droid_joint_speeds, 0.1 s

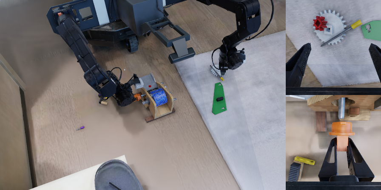R joints 24 101 -39 -49 8 -84, 222 -134 82, 0 50 -87, 100 -1 0, 15. L joints 3 89 -43 -22 16 -57, 253 394 122, -8 32 -95, 82 -51 -24, 92. Camera 806 -337 1129, -47 20 -86, 39 92 0

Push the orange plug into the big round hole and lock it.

[-0.01, -0.01, -0.01, 0.01, 0.01, -0.01, 1.00, 0.00, 0.00, 0.00, 0.00, 0.00, 0.00, 0.00]
